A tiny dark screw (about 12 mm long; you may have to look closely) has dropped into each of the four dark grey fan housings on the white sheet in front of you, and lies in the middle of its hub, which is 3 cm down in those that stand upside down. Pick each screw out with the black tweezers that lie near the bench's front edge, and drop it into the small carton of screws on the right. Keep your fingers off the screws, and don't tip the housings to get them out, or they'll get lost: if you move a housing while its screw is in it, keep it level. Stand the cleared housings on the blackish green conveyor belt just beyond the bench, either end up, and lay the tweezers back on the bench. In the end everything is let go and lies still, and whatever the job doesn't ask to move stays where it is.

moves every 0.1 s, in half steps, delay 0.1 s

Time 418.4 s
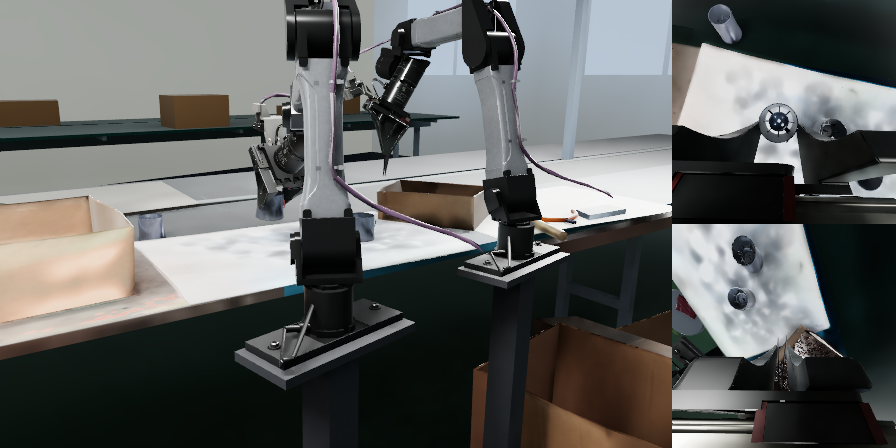C514 R526540580452587490485503599015 L466558541448559561576500565053

R474478468508500497500 L449478544
R476478468506500497500 L447478544500504502490
R472478468508500497500 L442476549
R461478462508498497500 L425476558502502502490
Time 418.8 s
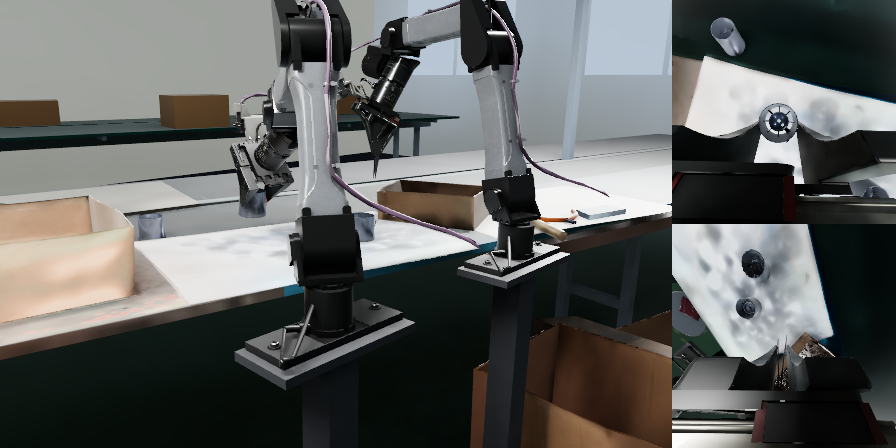C514 R520540575453588489484504599015 L457558547448561560576500565053

R472478470508500499500 L440476541
R473478472508500499500 L442478541502502502490
R470478471508500499500 L439478547
R461476464508498499500 L425478558502502502490
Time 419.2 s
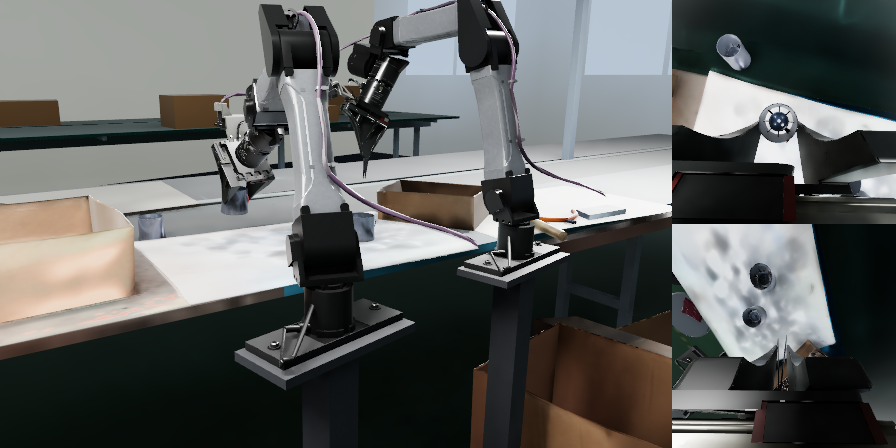C514 R513540570455589488481504598015 L446558555448562559575499567053

R473476472508500499500 L440480539
R471476477508500499500 L440486541502502502490
R463476476510500498500 L437488546502502502490
R452474472510498500500 L424494554
